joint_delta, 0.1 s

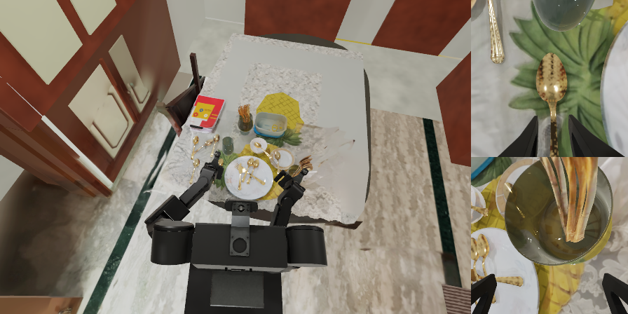R joints -2 -10 -11 -119 0 -24 81, 373 -239 119, 60 -3 -80, -52 -78 -36, 99. L joints 22 -22 -44 91 28 24 -57, 474 123 31, 57 -15 -81, -28 -96 -2, 28. Camera -132 13 1248, 49 1 -87, 4 -100 1

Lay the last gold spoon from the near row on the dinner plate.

R500500500500500500500499 L501504500489504497504501
